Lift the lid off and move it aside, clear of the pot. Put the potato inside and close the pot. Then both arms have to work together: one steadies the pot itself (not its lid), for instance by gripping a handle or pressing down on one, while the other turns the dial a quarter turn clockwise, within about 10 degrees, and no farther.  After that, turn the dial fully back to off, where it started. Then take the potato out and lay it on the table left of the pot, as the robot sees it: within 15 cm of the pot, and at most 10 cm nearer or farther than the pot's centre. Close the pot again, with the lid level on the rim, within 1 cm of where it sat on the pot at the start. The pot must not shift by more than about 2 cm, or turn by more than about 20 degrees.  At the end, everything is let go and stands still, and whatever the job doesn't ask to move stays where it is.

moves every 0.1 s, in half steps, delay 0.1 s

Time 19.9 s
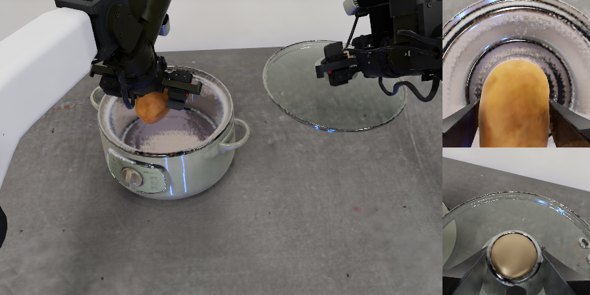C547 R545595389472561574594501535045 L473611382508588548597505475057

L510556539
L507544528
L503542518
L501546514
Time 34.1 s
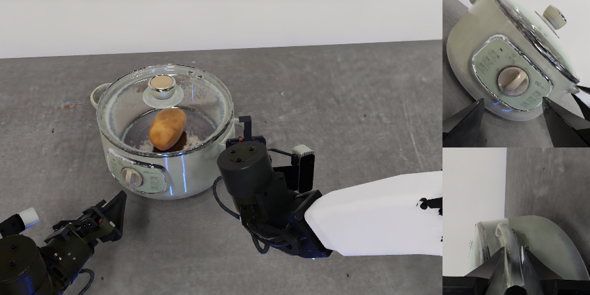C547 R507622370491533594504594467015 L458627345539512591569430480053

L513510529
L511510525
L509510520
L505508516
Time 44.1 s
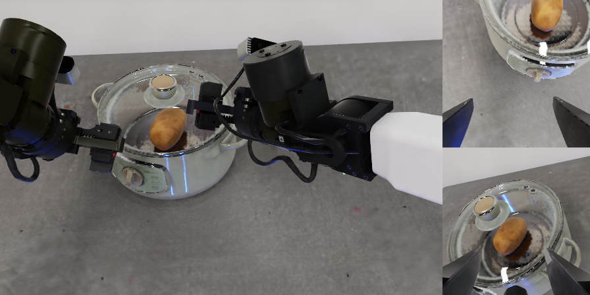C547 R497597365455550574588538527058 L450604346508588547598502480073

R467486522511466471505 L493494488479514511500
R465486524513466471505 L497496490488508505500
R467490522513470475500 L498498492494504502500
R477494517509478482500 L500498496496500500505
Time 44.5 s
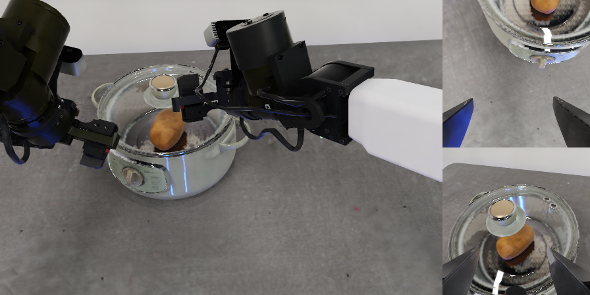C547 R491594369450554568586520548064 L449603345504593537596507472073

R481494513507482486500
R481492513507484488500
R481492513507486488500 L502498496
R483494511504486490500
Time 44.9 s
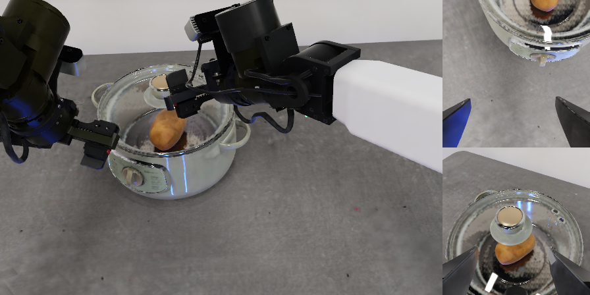C547 R487593372448556565581509558064 L449603345504593536596507471078

R488496509504490494500
R488496509504490494500
R488496509504490494500
R488496509504490494500
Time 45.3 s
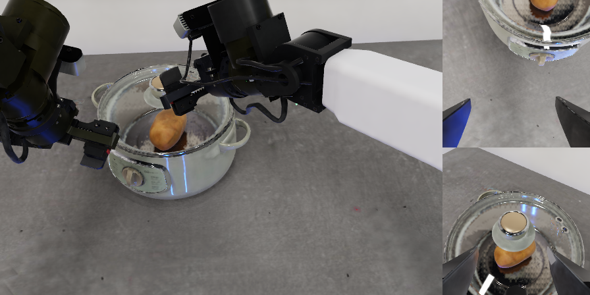C547 R485593374446557562577503564064 L449602345505593535596506472078

R492498508502494496500
R494498506
R496498502
R498498502
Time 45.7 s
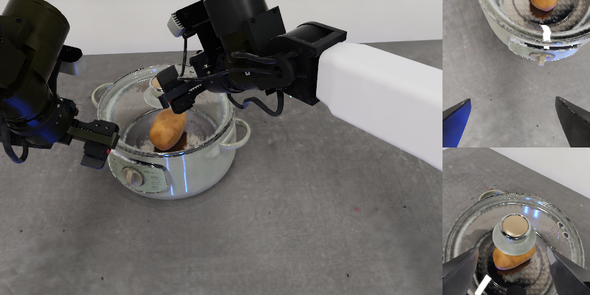C547 R484592374446558561575500566064 L449602345505593535596506472078

R498498502
R498498502
R498498502
R498498504
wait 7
R489516511
R481530523498500498500
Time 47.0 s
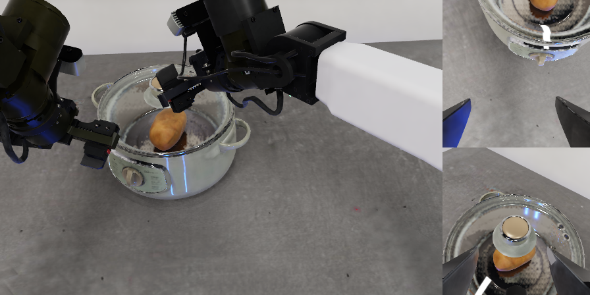C547 R483592375445557561575500567064 L449602345505593535596506472078

R472548535
R468556538494500496500
R479536525
R483530521
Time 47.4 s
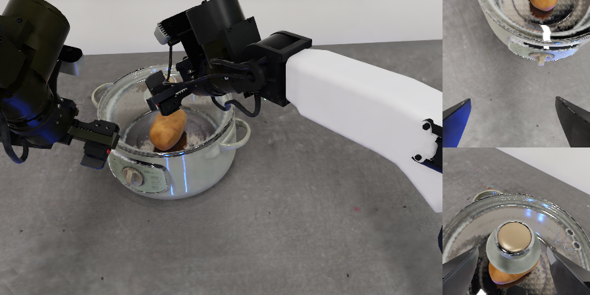C547 R478601381447559560575500566064 L449602345505593535596506472078

R481526525
R477532527
R479532523
R487516511500500498460
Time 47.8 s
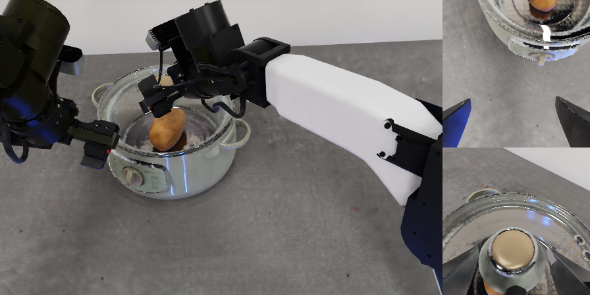C547 R475605386447560560575500566064 L449602345505593535596506472078

R496508502498500498460
R500504498498500498460
R500504498500500498460
R500502500500500498460
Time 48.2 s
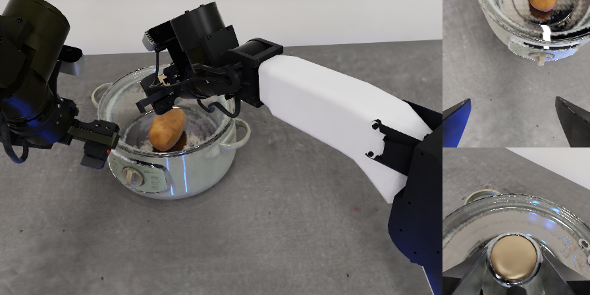C547 R473607387447560560575500567045 L449602345505593535596506472078

R502502500500500498460
R502482500
R500458498
R508436498
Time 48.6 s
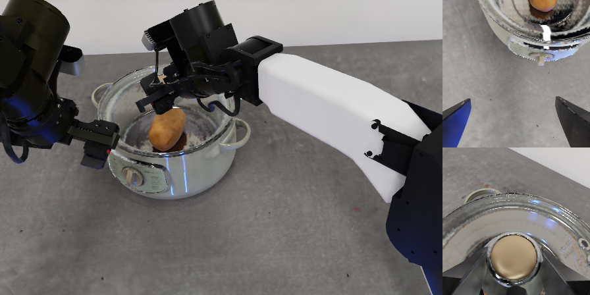C547 R473607387448562558575500567045 L449602345505593535596506472078

R514416503504502504490
R538418508510506508490 L509502514
R561432513512512509490 L519502527
R569446513512512509490 L520504531
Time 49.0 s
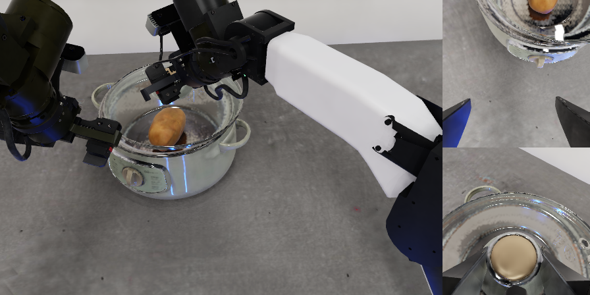C547 R479602385451567556576501565045 L450602347505593535596506471078

R567444517515512511490 L526504539
R565440515517512513490 L532504548
R565438515517512511490 L533506552
R565440515517512511490 L533506552
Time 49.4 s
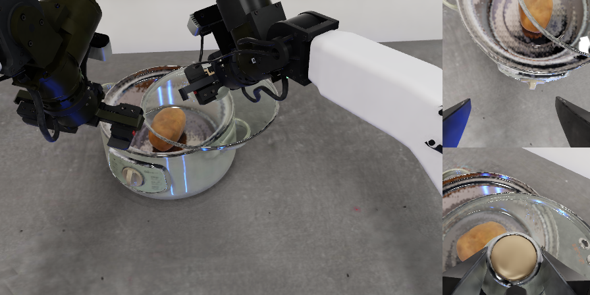C547 R494603386456568559581500559045 L456603355506593535596505471078

R569442515517512511490 L533508554
R567444515517510511490 L533508552
R569444515518510509490 L532508550
R567444515518510509490 L532508548
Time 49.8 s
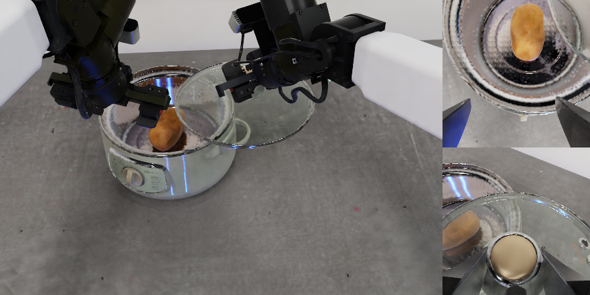C547 R509602386462567563586500552045 L463604365506593536596505471078

R565446513516510509490 L530510546
R565446513518510509490 L522510535
R567448513518508509490 L515508525
R567448515518508507490 L511506521
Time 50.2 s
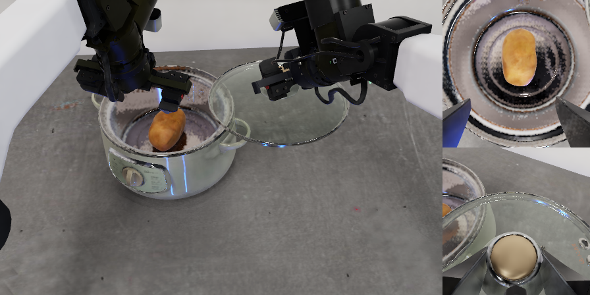C547 R523602386466567566589501545045 L469605374506593536596505471078

R563448515518508507490 L505506512
R551448513518506507490 L500508504
R539448512518504507490 L498506500
R529448513518502507490 L498506502
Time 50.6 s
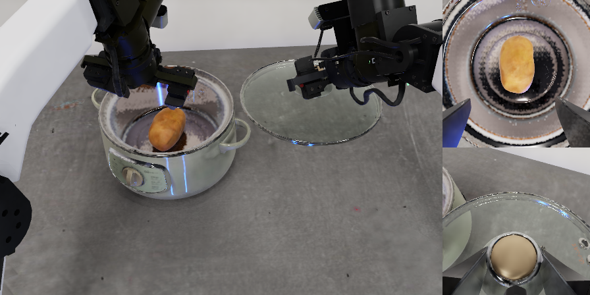C547 R536601387471567568592501539045 L471605376506593535596505471078

R521448513518502507490 L498506502
R517448513518500505490 L498504500
R511450513518500505490
R509450512518500505490
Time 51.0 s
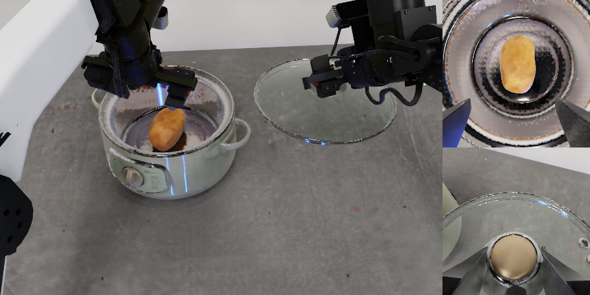C547 R542601387473567569593501536045 L470606376505593535596506471078

R509452512518500505490
R511450513518500505490
R511450513518500505490
R507450512518500505490
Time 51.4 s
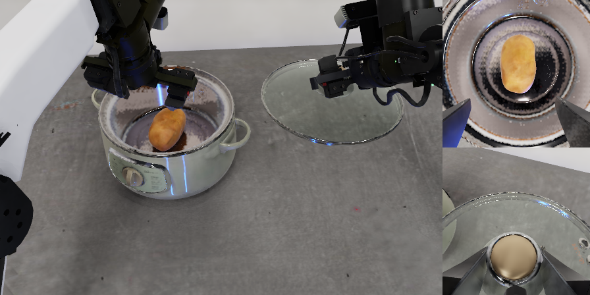C547 R545601387474567569594501535045 L470606376505594535596506471078

R499450512518498505490
R495450514518498505490
R493450514518498505490
R495450514518498505490
R495450514518498505490
R495450514518498505490
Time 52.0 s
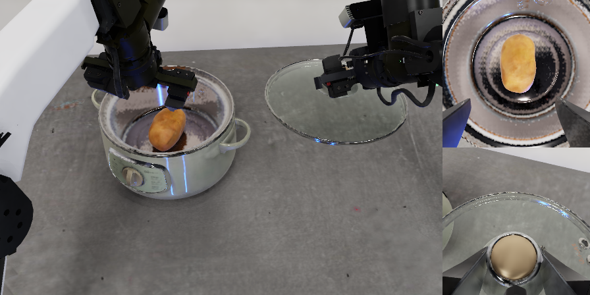C547 R546601387474567570594501534045 L470606376504594535596506471078

R495458512516498503490
R496472508510498502490
R498488502
hold
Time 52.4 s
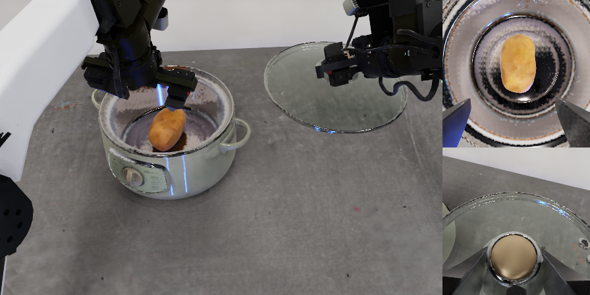C547 R545595389472561574594501535045 L470606376504594535596506471078

hold
hold
L505520518502500500500
L510540535
L516558549504500502500
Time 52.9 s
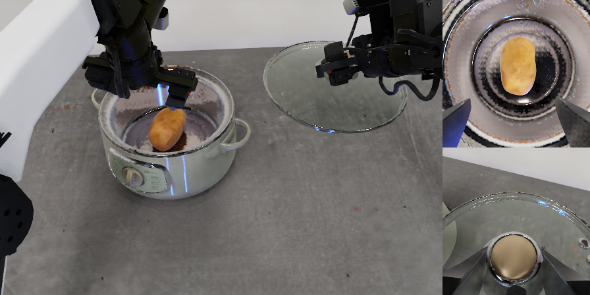C547 R545595389472561574594501535045 L471606376505593536596506472078

L515566551
L514546543
L510548531
L507556522
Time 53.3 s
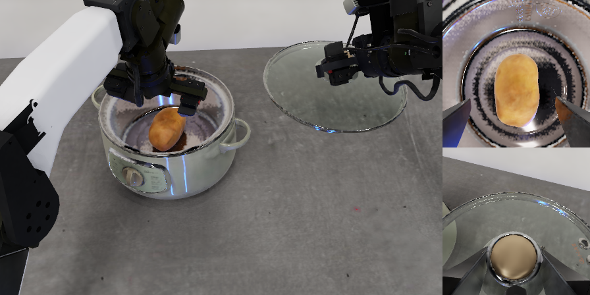C547 R545595389472561574594501535045 L474618385504593537596507472078

L503564516500502502500
L502564510498502502500
L500556506
L500552506498500500500
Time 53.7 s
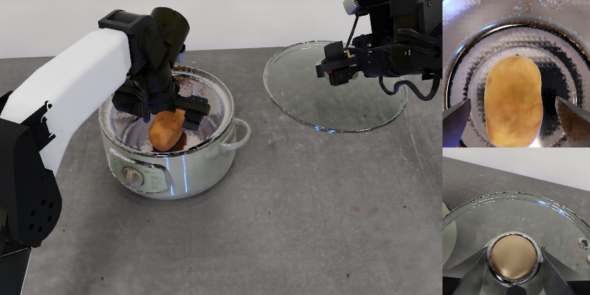C547 R545595389472561574594501535045 L474629387503593536596508472078

L500532504498500500460
L500512506500500500460
L498508502500500500460
L498508502498500500460
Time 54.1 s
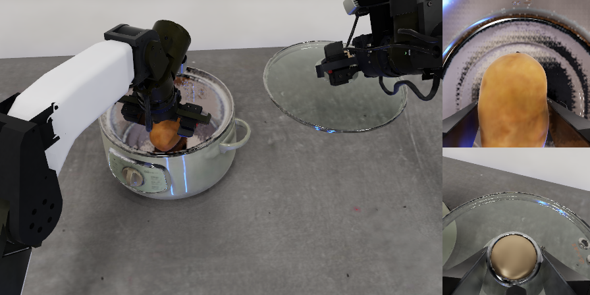C547 R545595389472561574594501535045 L474633387503593536596508472055

L498508502498502500460
L498508500498502500460
L498484500
L498458500502500500490
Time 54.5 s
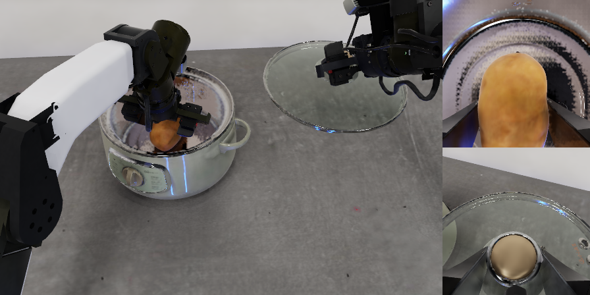C547 R545595389472561574594501535045 L474633387504593536596507471055

L498426496504500500490
L498408494508500500490
L497398488512500501490
L493402478512500499490
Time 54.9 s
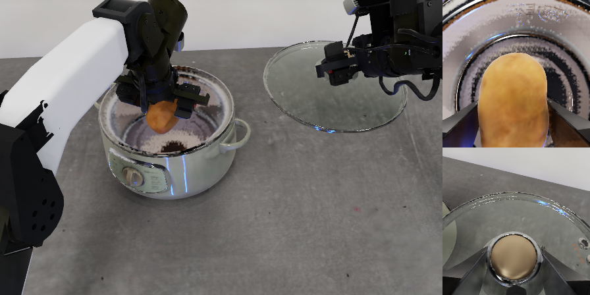C547 R545595389472561574594501535045 L474620387504592539596508472055

L493416480512500499490
L495430486512500499490
L498462492506500500490
L500482496
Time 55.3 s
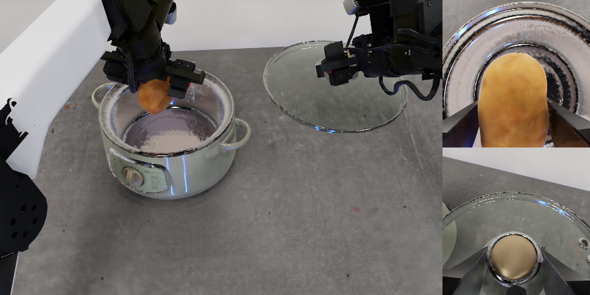C547 R545595389472561574594501535045 L473606385504589545596509472055

L500492498
hold
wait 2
R478500501500498500490 L476498495
R456500500500494500490 L448500489496500500490
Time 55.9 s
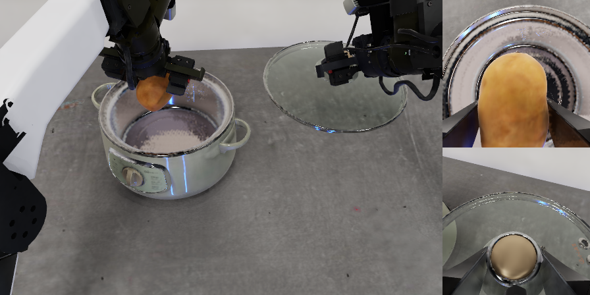C547 R545595389472561574594501535045 L473605384504589545596510472055

R438500499500490500490 L426494488
R430504499500490500490 L422488490498500500490
R436504501500492500490 L430490489498504500490
R434504503500494500490 L433494487496504498490
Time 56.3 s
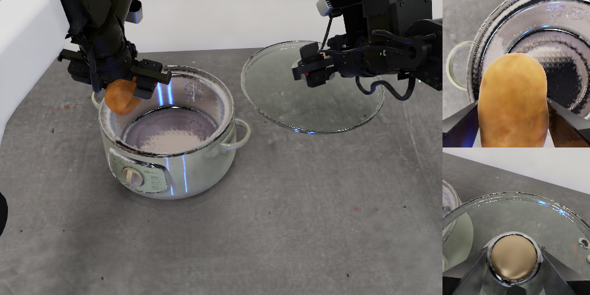C547 R534595388467561572591500542045 L459605382502591542596510473055

R428502504500492500490 L429496484496504498490
R424502504500492500490 L427494484496502500490
R450504502 L454492490
R452506500498496500490 L457498488
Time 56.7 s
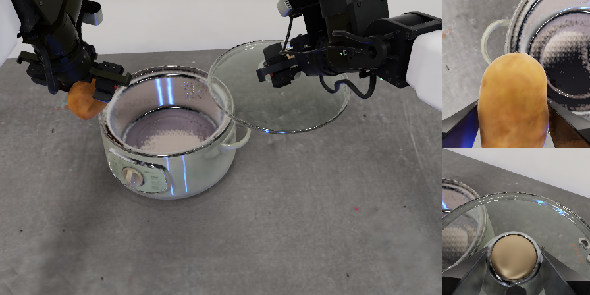C547 R520595388461560570588500548045 L445605379502592539596509473055

R442504503498494498490 L449502485496504498490
R430504505500492498490 L429502486496502498490
R446506497498494500490 L452498490
R446508497498494500490 L467518488
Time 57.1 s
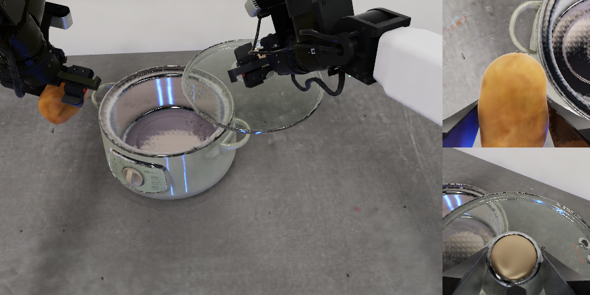C547 R509595388458560568585500553045 L434606377502593537596508473055

R440506501498494498490 L471538489498504498490
R428506504500492498490 L454548492
R448508497498494500490 L470526499
R454508496498494500490 L488532503
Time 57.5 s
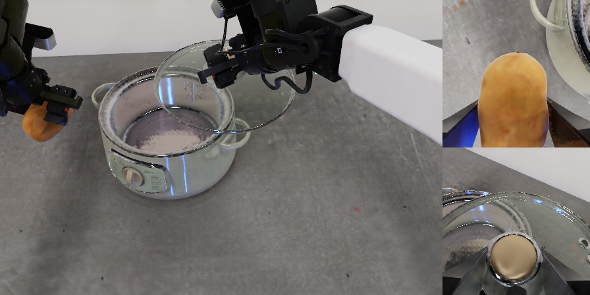C547 R497595388454560565582500558045 L427614374502594533596508473055

R450506502498496498490 L498548504504504496490
R440504505500496498490 L494568502
R442508497498494498490 L492570504
R448510495496494498490 L496570506
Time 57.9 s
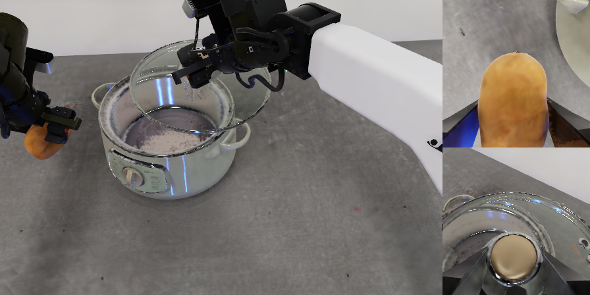C547 R487595388451560564579499561045 L425625374503594533596507472055

R458510498496496498490 L498566508
R458512500498496500490 L498562508
R454516500498494498490 L498558506
R460528498 L500548506
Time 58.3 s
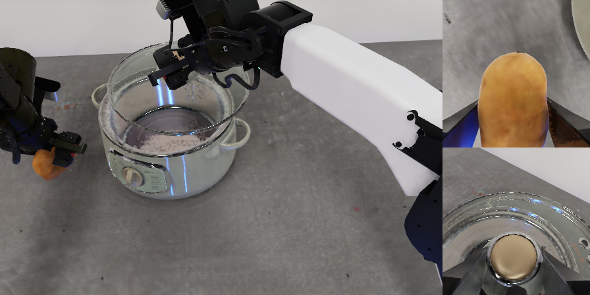C547 R479595388448560561576500565045 L424639374503594534596507472055

R474536497 L502540506
R490538500 L504520506
R494536504 L502506504
R498532504 L502502500500502498524
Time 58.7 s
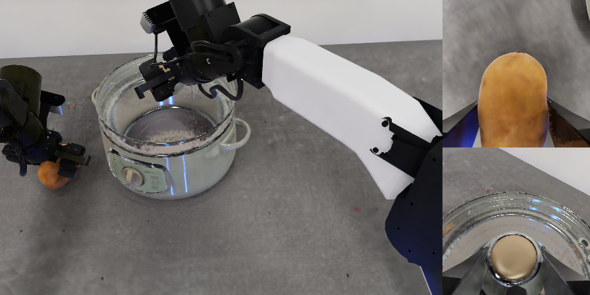C547 R474601387447562558574500567045 L424645374503594535596508472055

R500524504 L502502498500502498524
R500518504 L502476490500502498520
R500516506 L501450482
R500512504 L501426480
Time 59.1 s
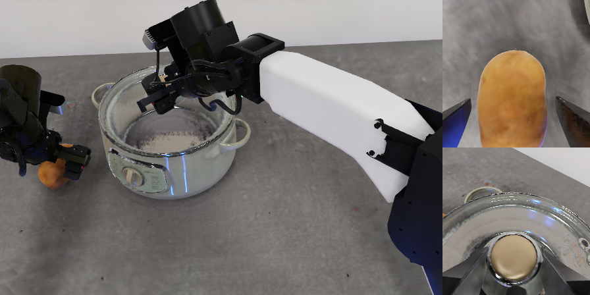C547 R474607387447562559575500567045 L424643373503594535596507472077

R502508502 L499418482
R502508500 L501432482
R502508500500502500526 L501432484
R502508500500502500526 L501426486
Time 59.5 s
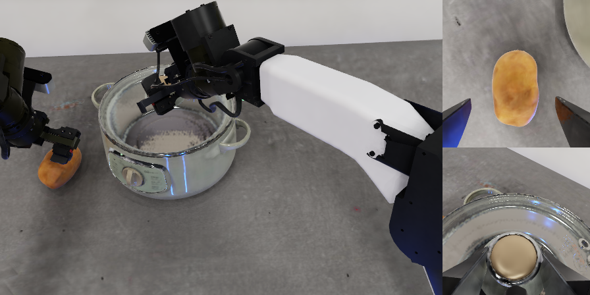C547 R474607387447560559575500567046 L423629371503593535596508472077

R502508500498500498522 L501426488
R519518481490500492500 L501434488
R530510467489500489500 L503444486
R532474464492500494500 L503464488
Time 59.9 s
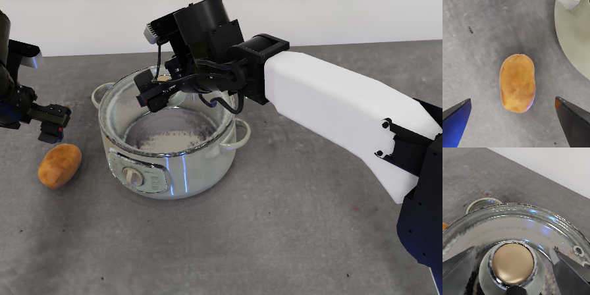C547 R474603386446558561575500567069 L423617370503593536596508472077

R532446466 L502484492
R526462469 L502496496
R521474475494500496500 L502496498
R519480481494500494500 L502496498
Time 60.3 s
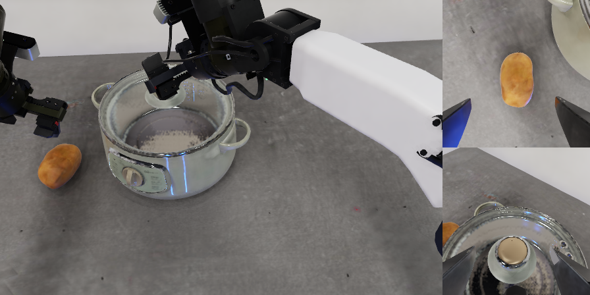C547 R479592381446558561575500566069 L423614369503594535596507471077

R517478483494500494500 L502496498
R513480485496500496500 L500496498
R511492487494500496500 L500496500
R511498489494500496500
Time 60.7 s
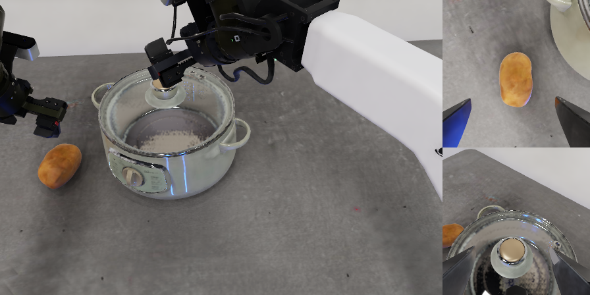C547 R481585379446558561575500566069 L423614369504594535596507471077

R509500488494500496500
R508502490496500496500
R508500490496500496500
R508500492496500496500
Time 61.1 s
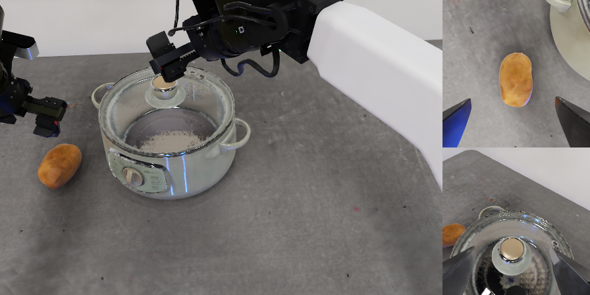C547 R482582378446558561575500566069 L423614369504594535596507471077

R508500492494500496500
R506506492494500496500
R502514494496500496500
R502522496494500496500
